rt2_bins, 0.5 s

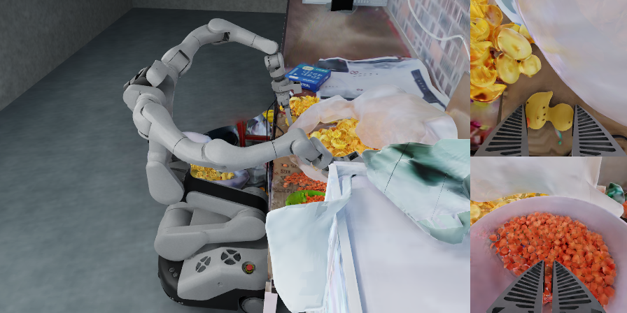R 849 -235 97, 72 16 -67, 21 -98 -1, 13. L 561 424 38, 30 0 -95, 2 -100 1, 80. Camera 468 -1489 1102, -9 82 -56, 99 10 0

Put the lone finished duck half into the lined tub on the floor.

0 128 128 127 127 128 128 186 128 128 128 128 128 128 94
